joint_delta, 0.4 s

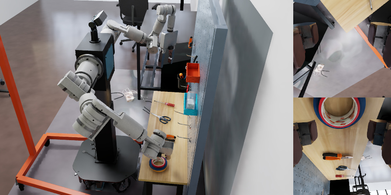R joints -136 -29 -86 94 -24 52 73, 439 -395 86, -3 52 -85, -99 8 9, 101. L joints -150 -74 113 -106 -70 149 -23, 437 440 285, -8 -1 -100, -66 -75 6, 102. Camera 490 -1623 1359, -8 82 -56, 99 10 0

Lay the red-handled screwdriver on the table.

R555505485508485527521499
